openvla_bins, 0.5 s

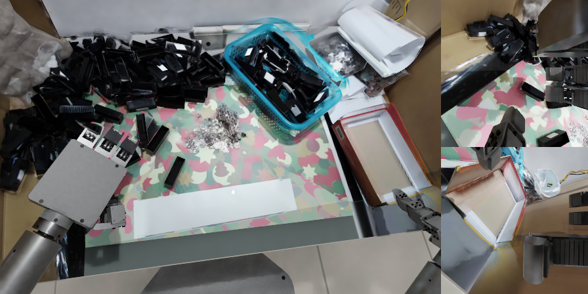R 447 77 596, -17 -47 86, -86 49 10, 124, tips -60 -28 152, -103 -170 146, -78 -190 142, -6 -90 64. L -218 57 544, -24 30 92, -2 -95 31, 47, tips -58 82 129, -65 136 125, -42 160 129, -11 105 33. Camera 655, 13 -36 -92

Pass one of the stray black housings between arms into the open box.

128 128 128 128 128 128 255 128 128 128 128 128 128 128 128 128 128 128 128 112 93 169 119 126 90 97 128 128 128 128 128 128 128 128 128 128 128 128
